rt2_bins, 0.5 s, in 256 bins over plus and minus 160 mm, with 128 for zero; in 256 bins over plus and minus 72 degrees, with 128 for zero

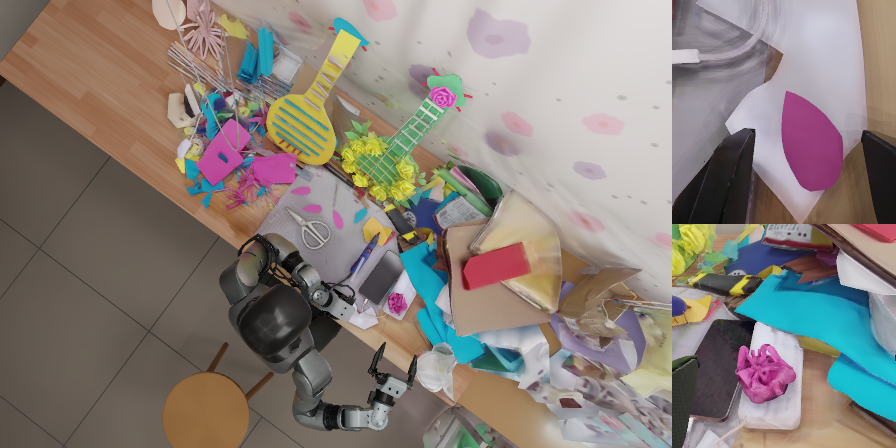R 175 -274 185, 88 40 -26, 40 -91 -6, 82. L 132 -113 17, 14 -64 -75, -96 -27 5, 43. Camera 219 21 1373, 5 6 -100, 74 -67 0

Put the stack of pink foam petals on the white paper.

0 128 128 128 128 128 128 0 134 142 141 127 124 119 121
